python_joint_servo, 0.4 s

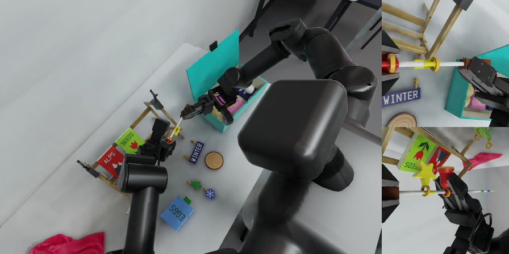R joints 114 -122 -61 -89 35 -12 -51, 407 -138 215, 43 90 0, 0 0 100, 18. L joints -32 35 -52 -117 15 58 -40, 392 -4 195, 11 -65 -75, -99 -17 0, 26. Camera 135 202 989, 26 -35 -90, -81 -58 0
right.servo_j([1.981, -2.137, -1.056, -1.560, 0.607, -0.216, -0.891])
right.gripper.move(0.018)
left.servo_j([-0.551, 0.613, -0.915, -2.044, 0.267, 1.005, -0.691])
left.gripper.move(0.026)

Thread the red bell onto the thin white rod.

right.gripper.move(0.000)
left.servo_j([-0.552, 0.636, -0.897, -2.078, 0.281, 1.023, -0.700])
left.gripper.move(0.038)
